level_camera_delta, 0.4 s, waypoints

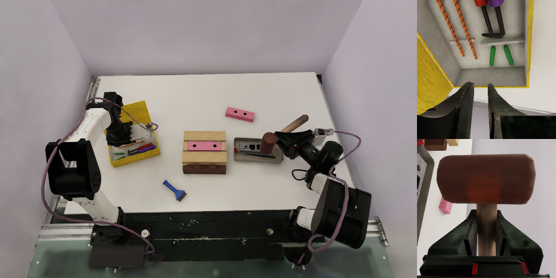R 252 776 482, -55 10 83, -5 -100 9, 25. L -358 854 505, 3 99 15, 10 15 -98, 19. Camera 944, 0 85 52, 100 0 0

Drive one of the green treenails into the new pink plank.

R500500500500500500475 L493514491494502505499
